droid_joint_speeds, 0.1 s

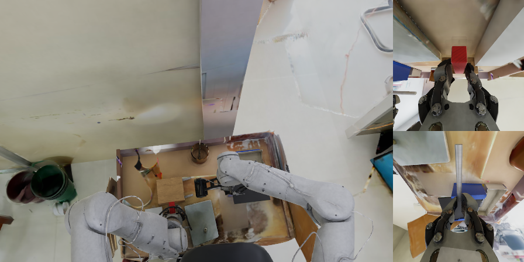R joints 0 -64 -17 -85 -16 -30 70, 409 -108 113, -4 -1 -100, 100 6 -4, 9. L joints -9 -81 55 -111 85 -33 -49, 335 112 49, 47 2 -88, -5 100 -1, 26. Camera 185 26 1280, 38 -3 -93, -8 -100 0

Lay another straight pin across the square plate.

[0.07, 0.60, -0.08, -0.23, -0.01, -0.33, -0.06, 1.00, 0.00, 0.00, 0.00, 0.00, 0.00, 0.00, 0.00, 1.00]
